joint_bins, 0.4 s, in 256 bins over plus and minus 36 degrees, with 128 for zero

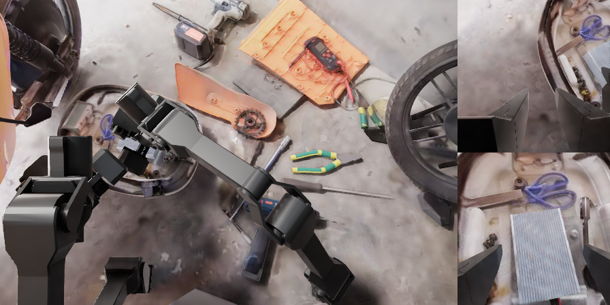R joints 52 126 112 -39 -9 -14, 327 236 138, 24 56 -79, 93 -36 2, 74. L joints 1 55 73 -87 -22 -45, 164 297 254, 32 38 -87, 77 -64 1, 24. Camera 32 1 853, 34 1 -94, 2 -100 -1

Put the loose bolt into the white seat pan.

120 118 120 126 131 132 221 128 128 128 128 128 128 72
